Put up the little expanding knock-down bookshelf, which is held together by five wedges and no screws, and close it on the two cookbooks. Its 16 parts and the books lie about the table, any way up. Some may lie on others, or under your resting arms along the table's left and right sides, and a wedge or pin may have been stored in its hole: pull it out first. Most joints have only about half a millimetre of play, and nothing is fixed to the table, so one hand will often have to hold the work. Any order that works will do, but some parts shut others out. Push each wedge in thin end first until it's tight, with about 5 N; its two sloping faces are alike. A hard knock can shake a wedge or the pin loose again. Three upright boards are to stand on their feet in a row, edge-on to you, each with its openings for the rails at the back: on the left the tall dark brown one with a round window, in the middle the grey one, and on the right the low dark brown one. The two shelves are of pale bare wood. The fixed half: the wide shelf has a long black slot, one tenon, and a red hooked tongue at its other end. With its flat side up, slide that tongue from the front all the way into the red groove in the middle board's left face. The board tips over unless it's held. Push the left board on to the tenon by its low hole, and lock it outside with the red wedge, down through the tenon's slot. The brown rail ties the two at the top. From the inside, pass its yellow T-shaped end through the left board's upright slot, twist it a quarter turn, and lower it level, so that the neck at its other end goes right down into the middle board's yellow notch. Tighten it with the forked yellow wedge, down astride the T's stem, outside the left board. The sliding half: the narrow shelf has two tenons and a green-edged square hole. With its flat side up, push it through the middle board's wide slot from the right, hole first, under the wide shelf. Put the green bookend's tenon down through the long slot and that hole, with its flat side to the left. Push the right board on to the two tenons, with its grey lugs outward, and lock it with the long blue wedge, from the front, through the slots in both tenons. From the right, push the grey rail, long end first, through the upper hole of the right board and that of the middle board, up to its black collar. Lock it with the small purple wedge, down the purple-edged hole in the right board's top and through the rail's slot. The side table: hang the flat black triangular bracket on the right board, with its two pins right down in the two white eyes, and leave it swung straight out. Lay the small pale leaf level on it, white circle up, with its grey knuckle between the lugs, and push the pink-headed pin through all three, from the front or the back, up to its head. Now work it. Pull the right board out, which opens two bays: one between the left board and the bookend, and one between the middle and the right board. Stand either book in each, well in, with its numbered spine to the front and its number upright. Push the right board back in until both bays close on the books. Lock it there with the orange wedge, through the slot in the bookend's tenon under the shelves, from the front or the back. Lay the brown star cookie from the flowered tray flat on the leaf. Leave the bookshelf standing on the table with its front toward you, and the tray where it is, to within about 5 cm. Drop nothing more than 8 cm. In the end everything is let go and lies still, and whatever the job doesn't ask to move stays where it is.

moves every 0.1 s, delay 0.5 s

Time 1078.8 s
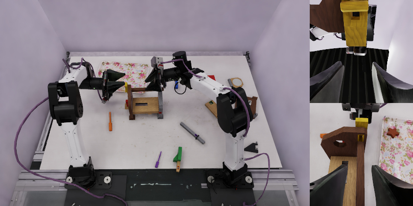C559 R489694393403524496495497600037 L467685393599512505494502600047

R500508501498501498500 L500503501
R500507501 L500504501
R500506502 L500504501
R500504502 L500504501
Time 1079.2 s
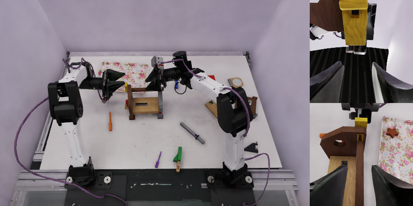C559 R490694393403524496495497600037 L467685393599511506494502600047

R500501502 L500503501
R500499502
R499498501
R499498501
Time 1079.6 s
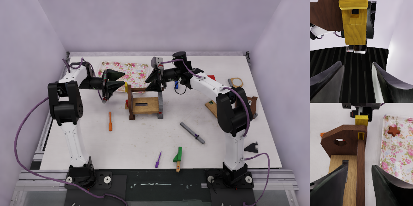C559 R490695393403525495495499600037 L467685393599511506494502600047

R499498501
R499498500
R499497500
R499498500
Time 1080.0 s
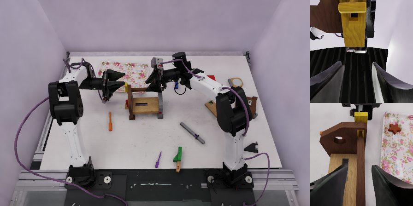C559 R490697393404526496496500600037 L467686393599511506494502600047

R499498500
R499498500
R513491498499501499540
R526485496497502497540
R529483495497503497537
R538479497499505498510
R542476498502505499506
R546480498502506499500
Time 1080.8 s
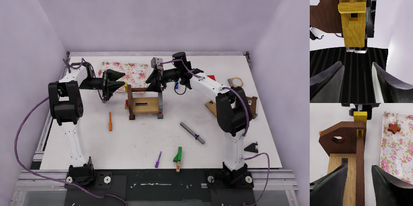C559 R490697393404527496496500600043 L467686393599511506494502600047

R550489497501507499500
R550495495499507499500
R548498492499506499500
R546496491499506500500
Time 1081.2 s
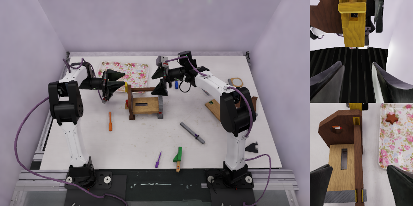C559 R498696395405530500501503600085 L467686393599511506494502600047

R546496488500506501500
R546495486499506501500
R545495484500506502500
R544494483500505502500
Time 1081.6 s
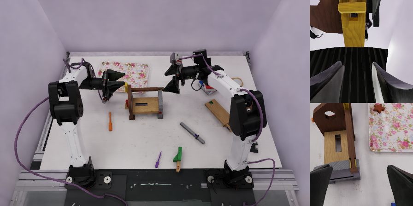C559 R515694398406532511512501599085 L467686393599511506494502600047

R542496481499505503500
R542497479499505503500
R541498477499506504500
R540498475500506504500
